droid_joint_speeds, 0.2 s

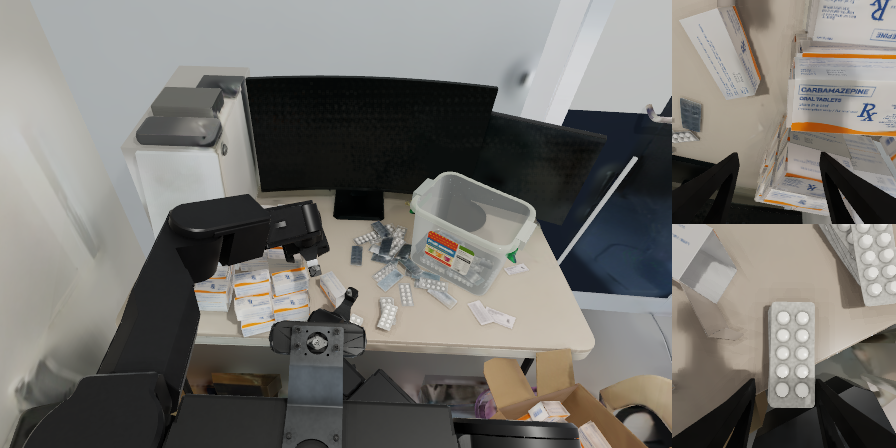R joints -23 -8 45 -71 -2 -72 69, 446 -30 27, 44 -23 -87, -46 -89 0, 46. L joints 81 -6 -106 52 -45 -58 31, 605 75 139, 25 3 -97, -34 94 -5, 64. Camera -124 -22 945, 73 2 -69, 4 -100 1

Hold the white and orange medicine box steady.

[0.00, 0.01, 0.01, -0.01, 0.01, -0.01, 0.02, 0.53, 0.00, 0.00, 0.00, 0.00, 0.00, 0.00, 0.00, 0.37]
